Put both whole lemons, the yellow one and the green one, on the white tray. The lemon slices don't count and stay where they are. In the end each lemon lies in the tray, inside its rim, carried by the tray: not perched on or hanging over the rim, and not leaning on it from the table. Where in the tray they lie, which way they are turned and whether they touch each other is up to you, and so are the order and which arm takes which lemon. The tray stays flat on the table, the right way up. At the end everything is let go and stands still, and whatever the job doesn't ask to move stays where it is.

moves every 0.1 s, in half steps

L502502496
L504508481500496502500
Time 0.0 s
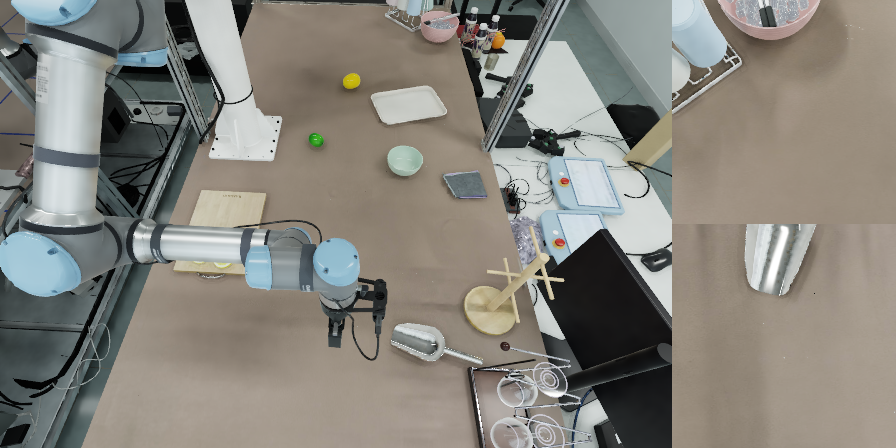C556 R504708313501600500490500401088 L549688716518598500498500400088

L506518461500494504500
L511532433501488506500
L514544404501484506500
L513558374501480508500
L511572348501476508500
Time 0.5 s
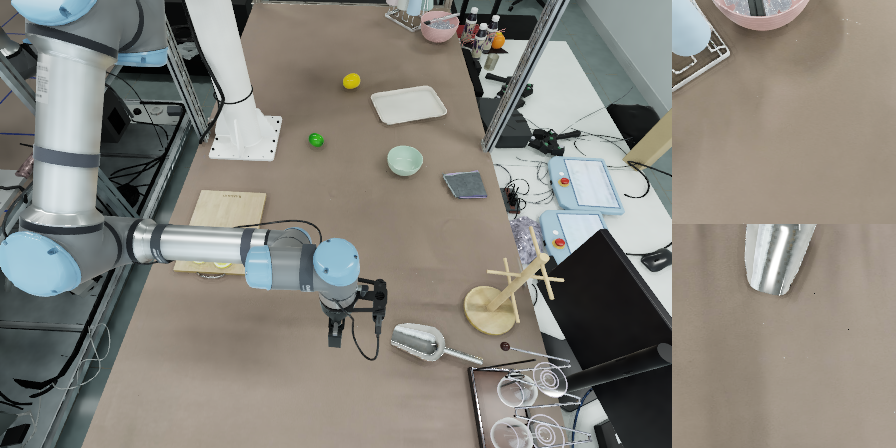C556 R504708313501600500490500401088 L550694706515599501504500400088

L504582323501474510500
L494592302501470510500
L482600283501468510500
L466606268501466510500
L469582318501474506500
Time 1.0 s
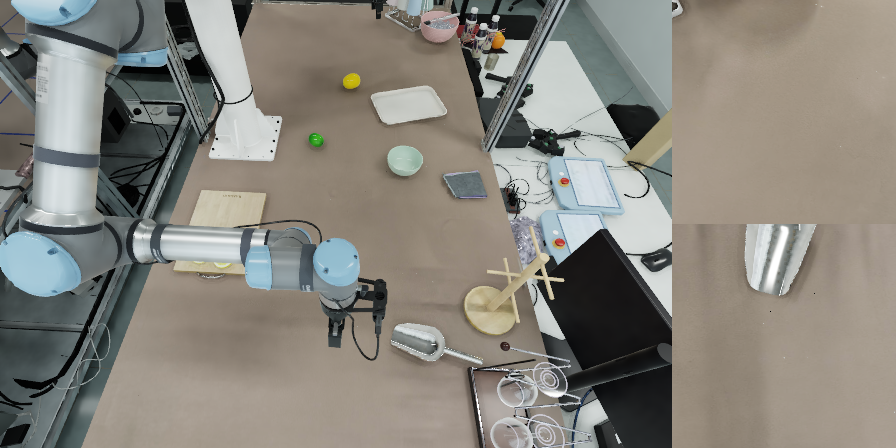C556 R504708313501600500490500401088 L549707676509599504519502402088

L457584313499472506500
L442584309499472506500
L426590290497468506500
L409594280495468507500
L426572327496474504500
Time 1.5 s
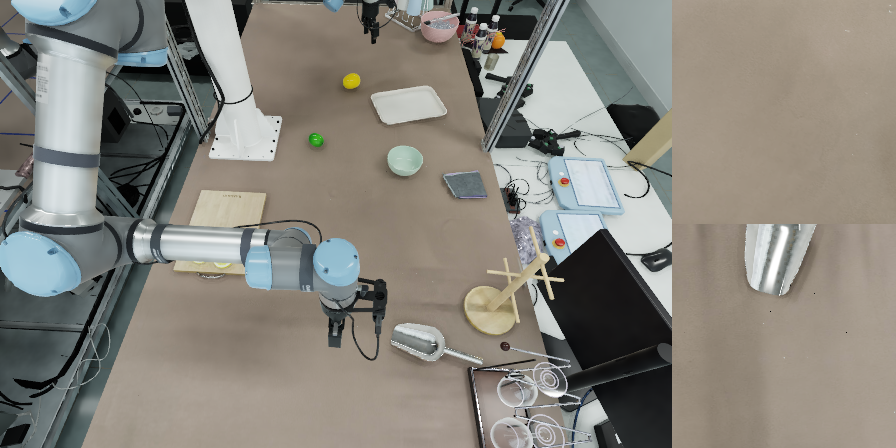C556 R504708313501600500490500401088 L540721647505600504534502406088

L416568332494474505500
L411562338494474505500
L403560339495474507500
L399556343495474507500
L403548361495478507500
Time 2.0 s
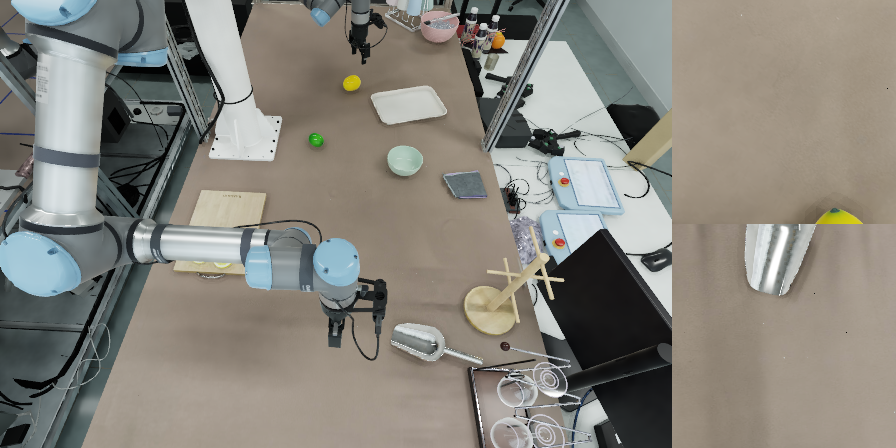C556 R504708313501600500490500401088 L527730623502600502546501411088

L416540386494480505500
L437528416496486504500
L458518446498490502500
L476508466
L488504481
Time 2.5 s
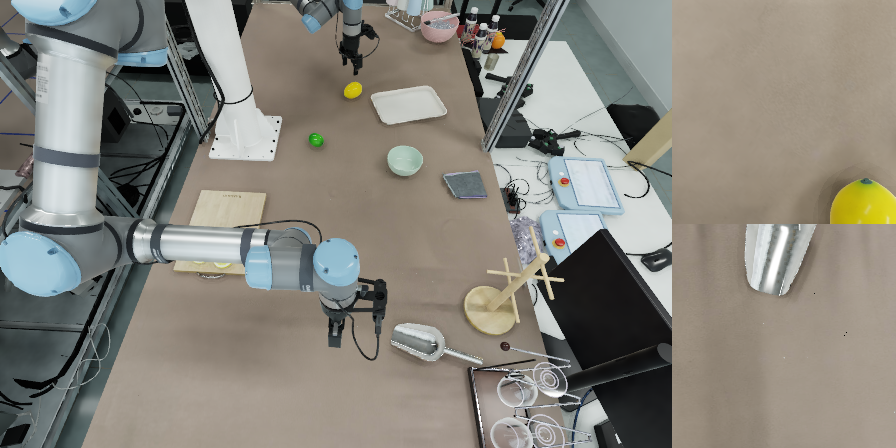C556 R504708313501600500490500401088 L518735611500600500553500415088

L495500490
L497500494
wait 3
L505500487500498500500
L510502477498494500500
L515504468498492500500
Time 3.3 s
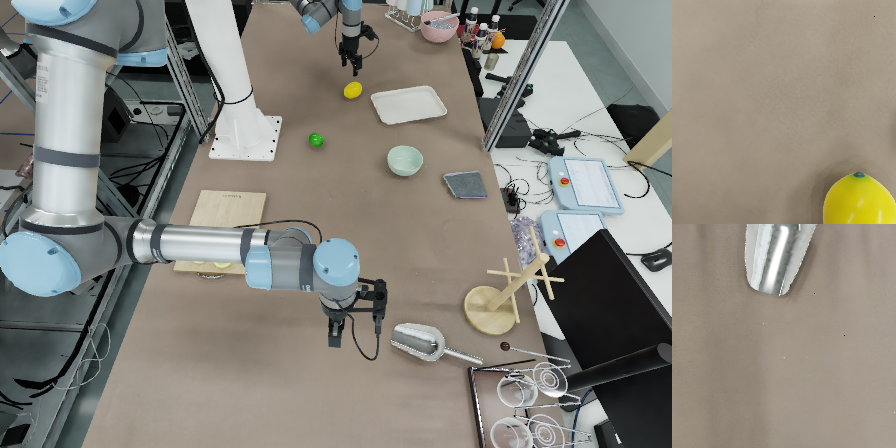C556 R504708313501600500490500401088 L518735609500600500554500416088

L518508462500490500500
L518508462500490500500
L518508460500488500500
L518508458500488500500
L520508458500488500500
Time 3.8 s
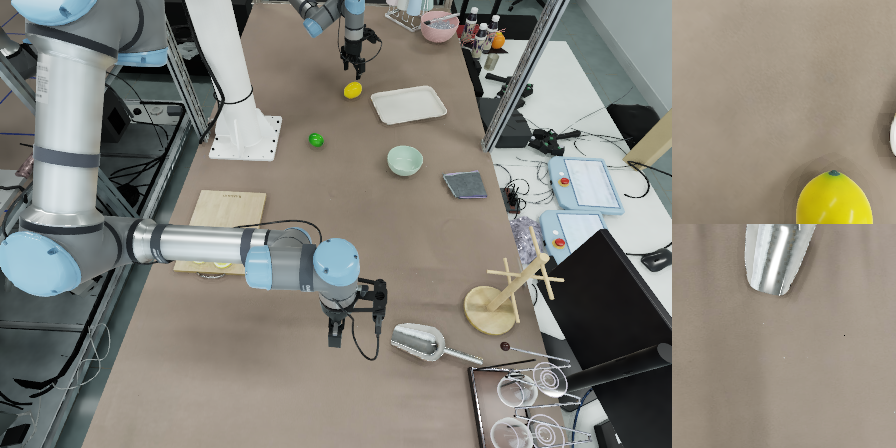C556 R504708313501600500490500401088 L520736603500600500558500419088

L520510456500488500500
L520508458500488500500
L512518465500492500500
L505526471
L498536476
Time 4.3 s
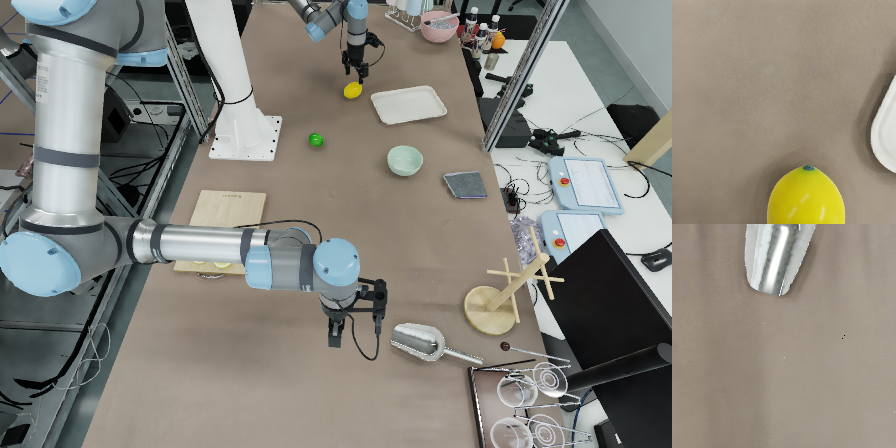C556 R504708313501600500490500401088 L522738598500600500562500422088

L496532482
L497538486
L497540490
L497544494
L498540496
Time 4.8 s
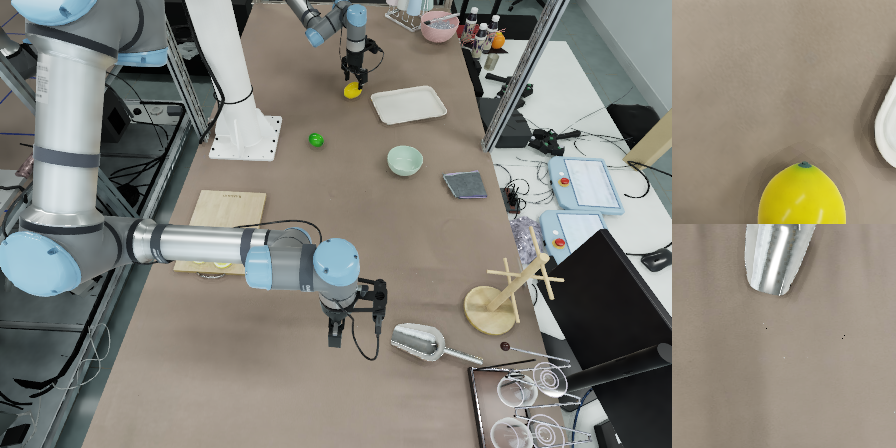C556 R504708313501600500490500401088 L522743596500600500562500422088

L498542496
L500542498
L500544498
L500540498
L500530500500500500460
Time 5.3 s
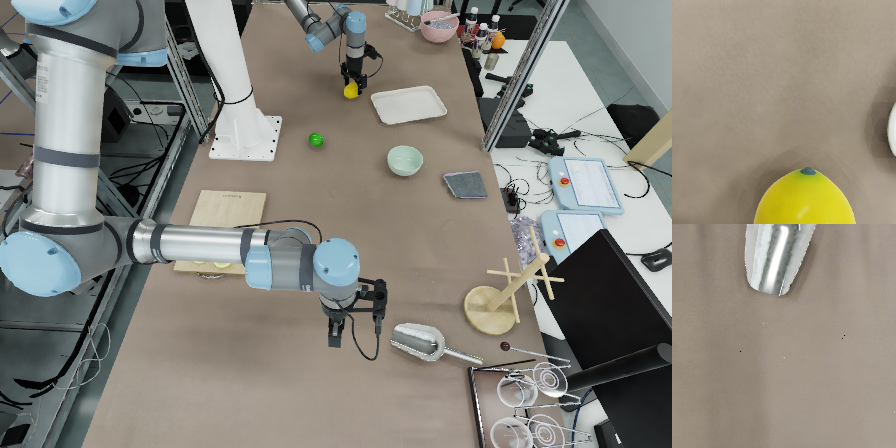C556 R504708313501600500490500401088 L521749595500600500562500422088

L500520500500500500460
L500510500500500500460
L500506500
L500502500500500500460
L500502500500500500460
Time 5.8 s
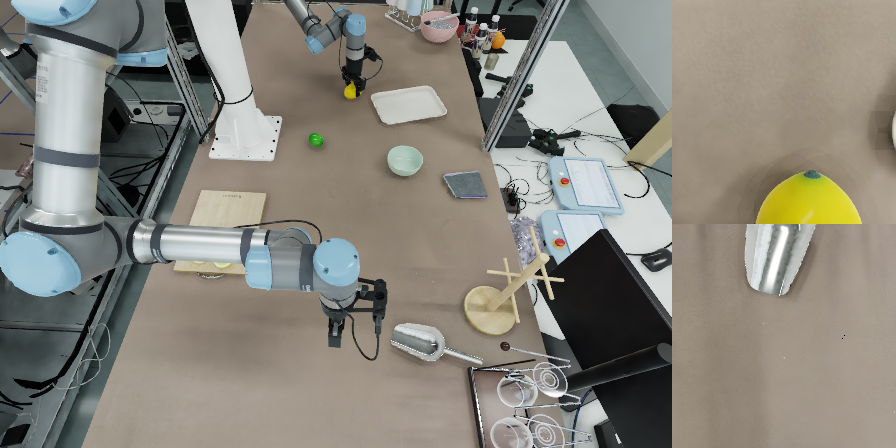C556 R504708313501600500490500401088 L521751595500600499562500422061

L500502502500500500460
L500502502500500500460
L500502502500500500460
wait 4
L502490502
L506478499
L508466499
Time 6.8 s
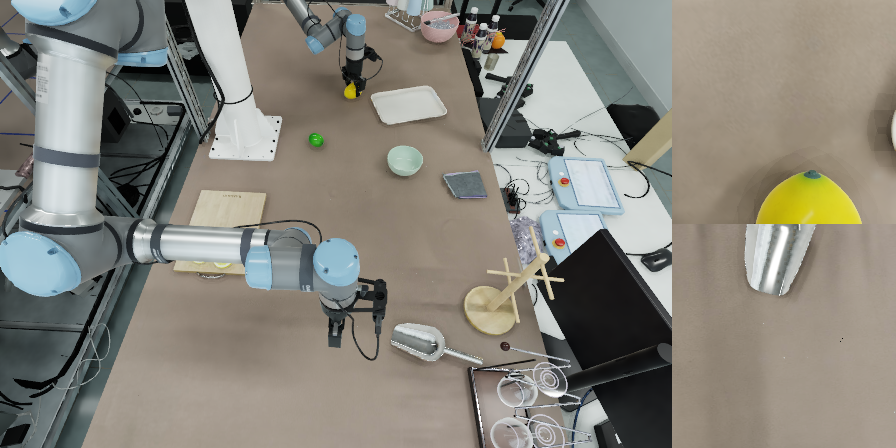C556 R504708313501600500490500401088 L522751595500600499562499422061

L512456497
L514450495
L516448494
L516448494
L516448494
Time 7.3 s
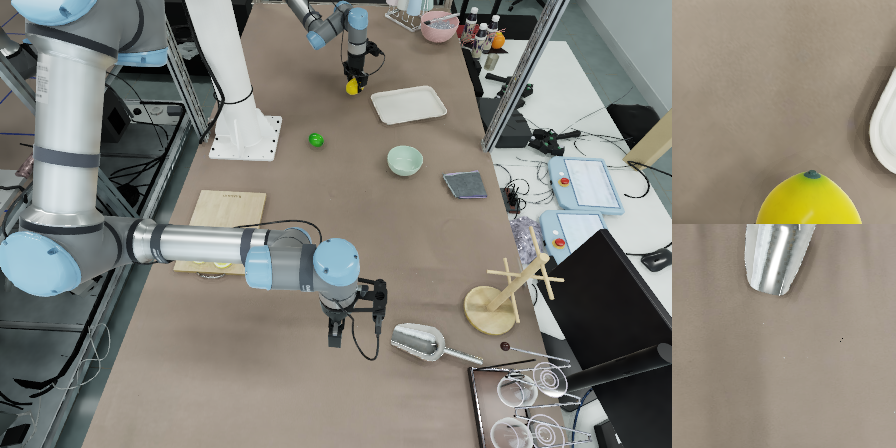C556 R504708313501600500490500401088 L523744594500600499562500422061

L512460497
L508470497
L506482499
L504488500
L504492500
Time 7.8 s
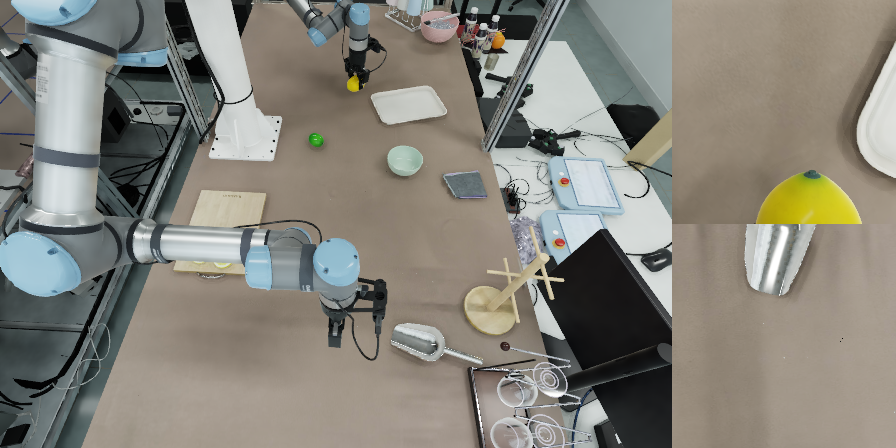C556 R504708313501600500490500401088 L524741594500600499562500422061

L502494500
L502494500
L502496500
L502496500
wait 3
L519502492
L565512471
L629518443
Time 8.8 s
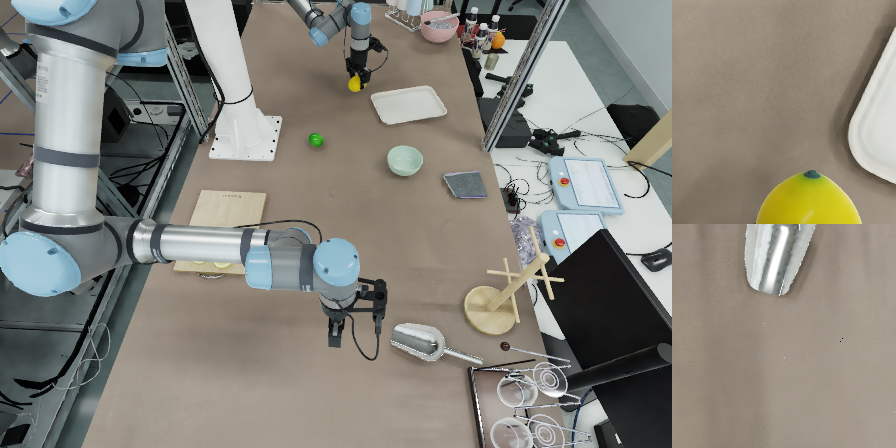C556 R504708313501600500490500401088 L527740592500600499562499422061

L690514414
L732500394
L690494414
L682478417
L642474437
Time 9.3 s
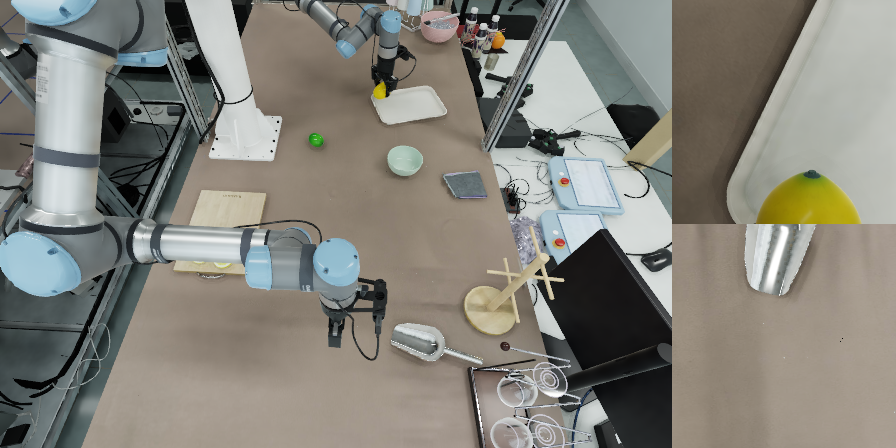C556 R504708313501600500490500401088 L555741579500600499562500422061

L602478455
L565484471
L535492484
L517496492
L508500497
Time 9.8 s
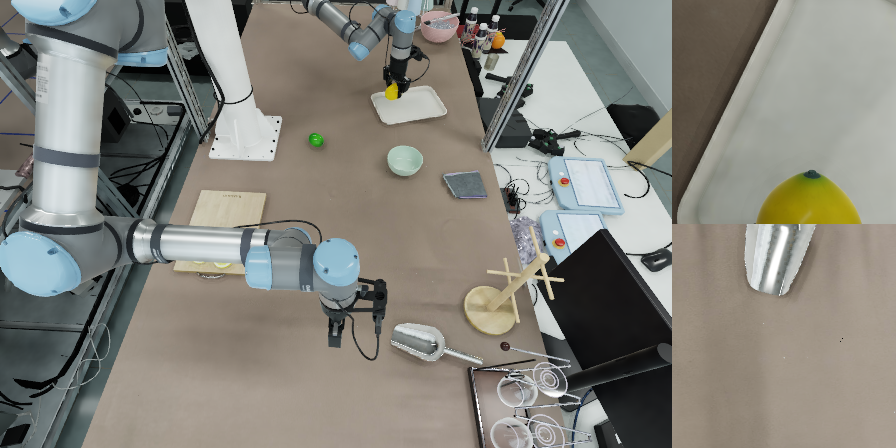C556 R504708313501600500490500401088 L565738575500600499562500422061

L504500500
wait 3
L506512497
L510524497
L512534495
L513542493
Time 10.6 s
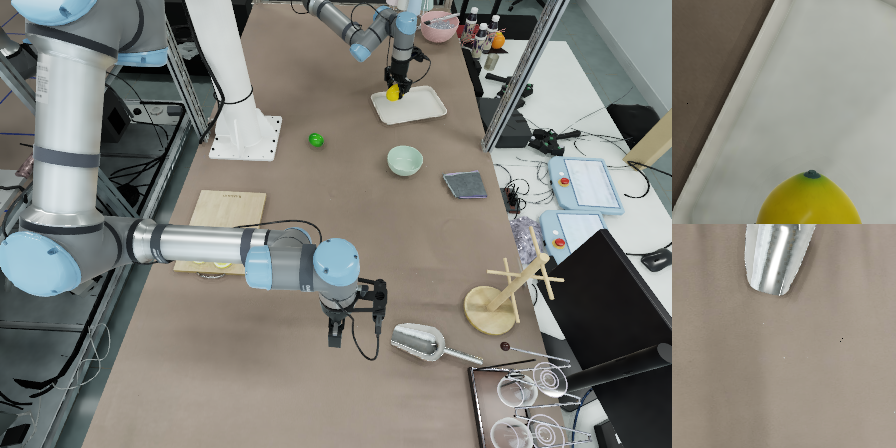C556 R504708313501600500490500401088 L567740575500600499562499422061

L513546491
L513548491
L513550491
L509544493
L506536495
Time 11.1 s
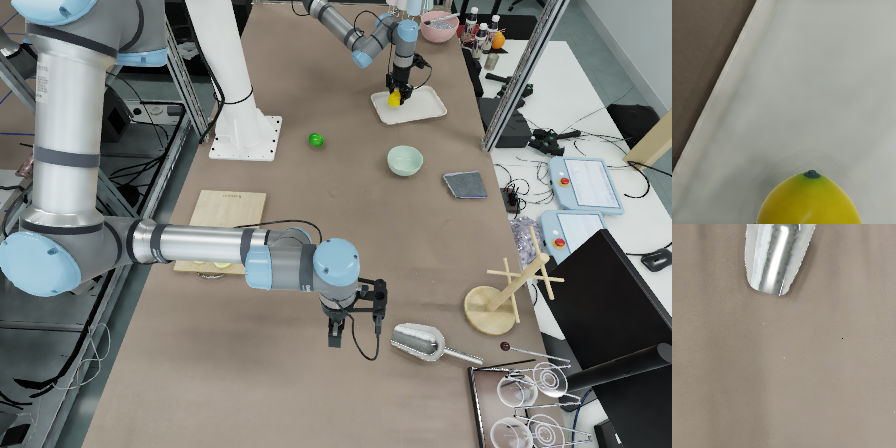C556 R504708313501600500490500401088 L569747574500600499562499422061

L502528496
L500522496
L498514496502500500527
L498508498502500500527
L498504498502500500527
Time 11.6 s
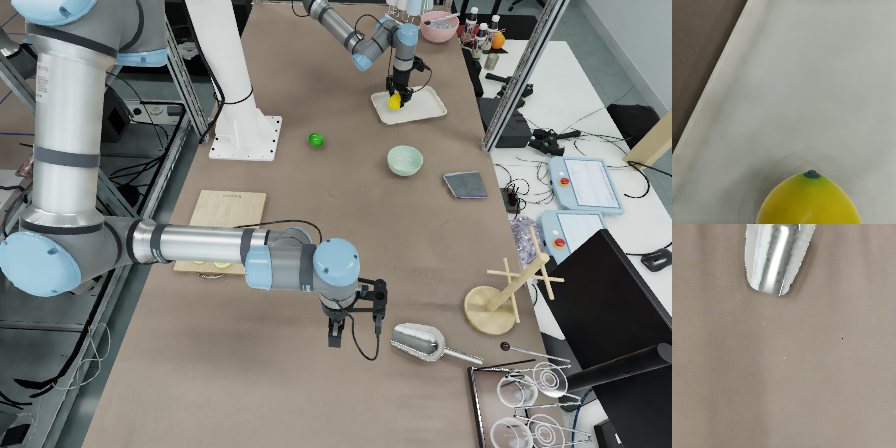C556 R504708313501600500490500401088 L570749574500600500562500422062

L496500498500500500527
L496488498500500500525
L496476498500500500510
L496466498
L498458504
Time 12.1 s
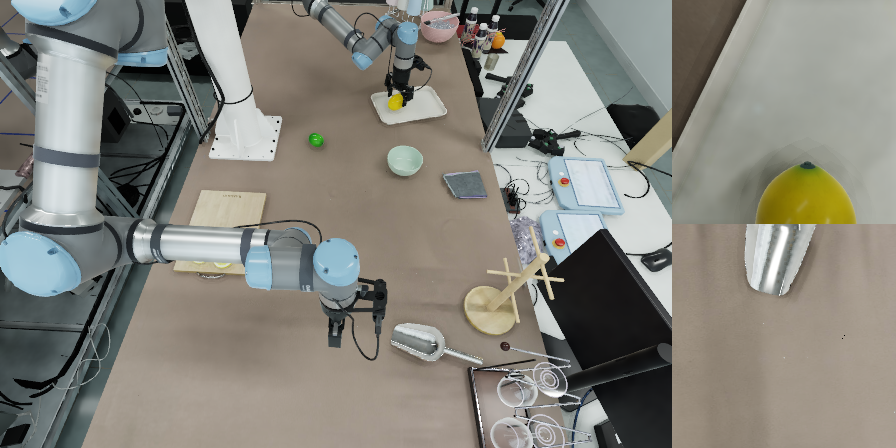C556 R504708313501600500490500401088 L569747573501600500562499422087

L499456506
L499456506
L498456504
L498454504
L498454504
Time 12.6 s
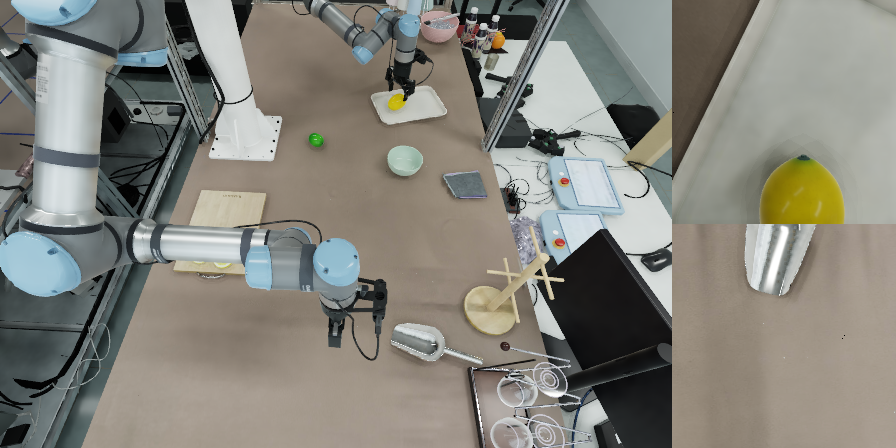C556 R504708313501600500490500401088 L569740573501600500562499422087

L498452504
L498452504
L499454506
L499466506
L499478506
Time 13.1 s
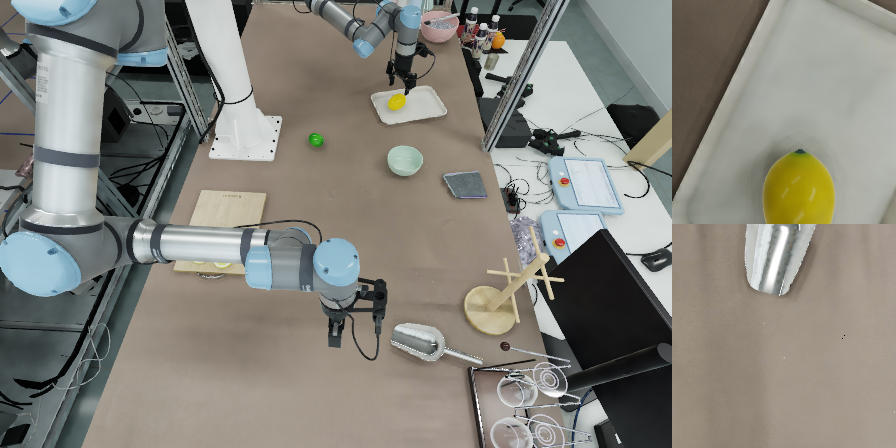C556 R504708313501600500490500401088 L569733573501600500562499422087

L498490504
L498496504
L498500504
L498502504
L498504502
L498504502
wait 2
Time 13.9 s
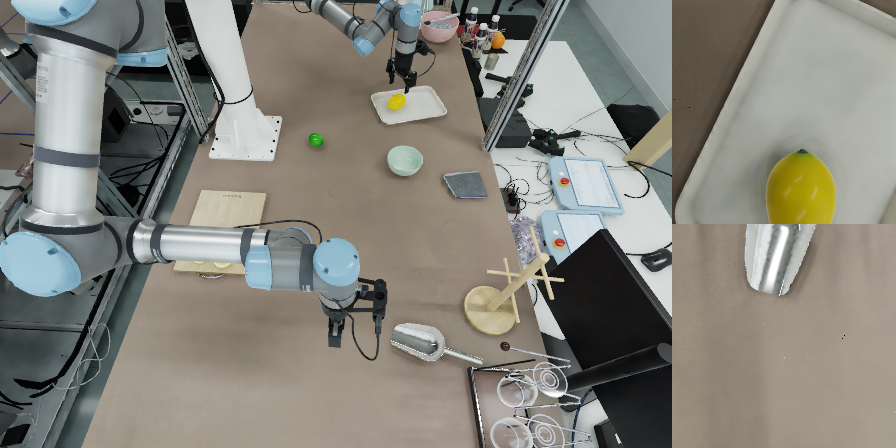C556 R504708313501600500490500401088 L569732573500600500562500422087

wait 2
L491504491500504502500
L469512469502516502500
L433522437502534502500
L389530399504556502500
L343536359504578502500
L298538334504596502500
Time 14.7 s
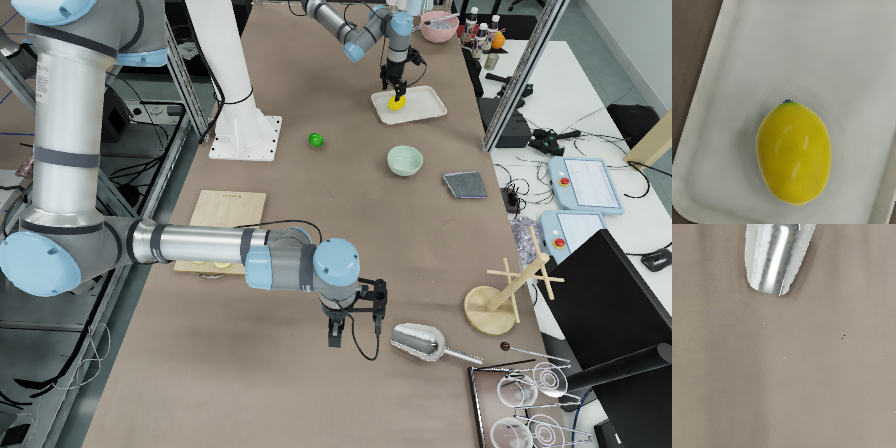C556 R504708313501600500490500401088 L557736564500600502545502411087

L331528365502580502500
L304524355502590502500
L279518350500598502500
L319512380500580502500
L292506373500590502500
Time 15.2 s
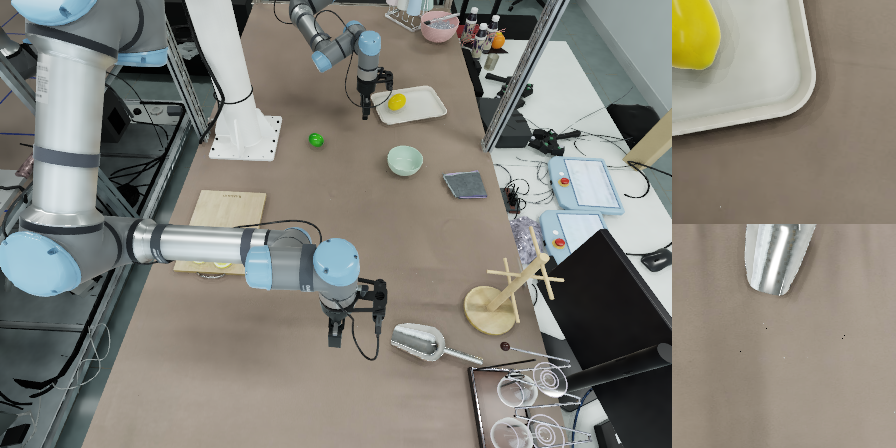C556 R504708313501600500490500401088 L528740542500600503500503400087

L274498374498596502500
L319494402498576500500
L303486402496582500500
L302480408496582500500
L302476414494582501500
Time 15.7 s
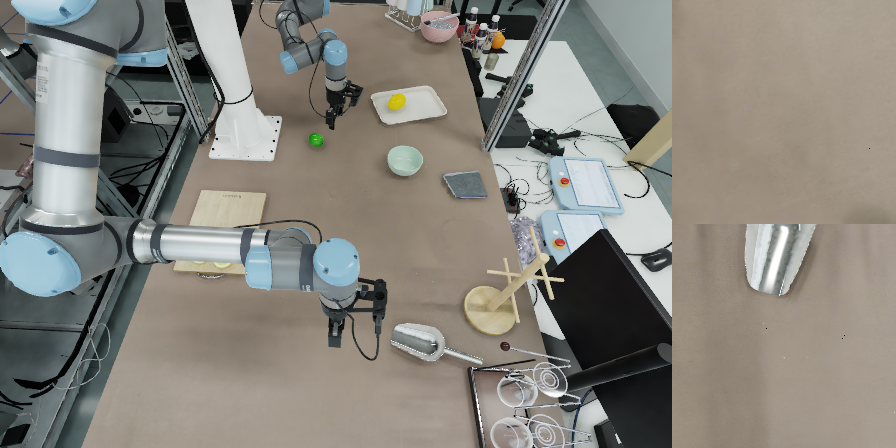C556 R504708313501600500490500401088 L498739527500600502458502409087

L319474424494576501500
L360476444496558500500
L406482463496540500500
L443486478498524500500
L471490487498512500500
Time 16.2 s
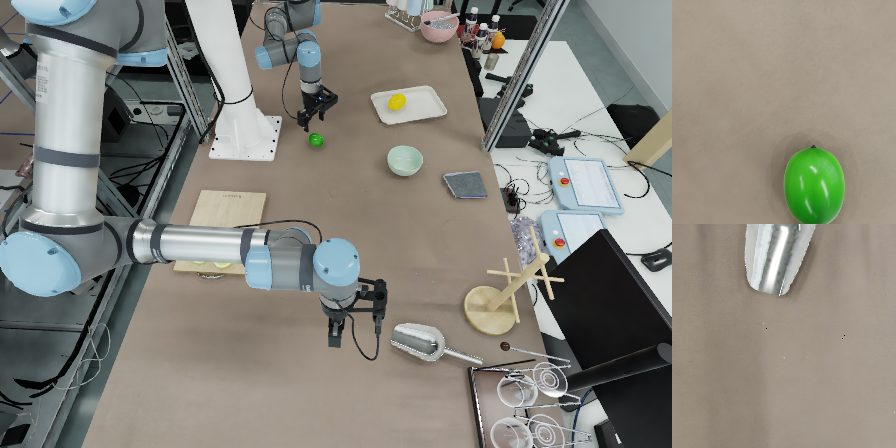C556 R504708313501600500490500401088 L479737520500600500435500424087

L485494491500506500500
L493496493
L497496494
L497496494
L500498496
L500498496
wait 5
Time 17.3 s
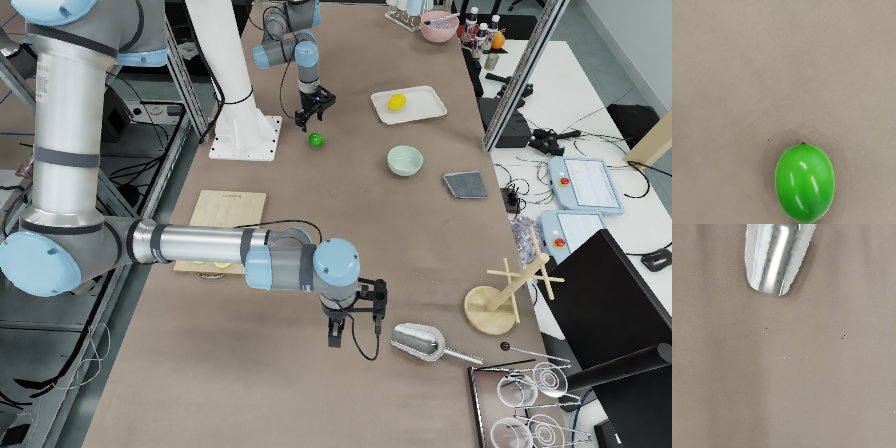C556 R504708313501600500490500401088 L478736519500600500433500426087

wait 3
L502510496
L505520491
L509530485498498500500
L512536481
L510530483
L511532485
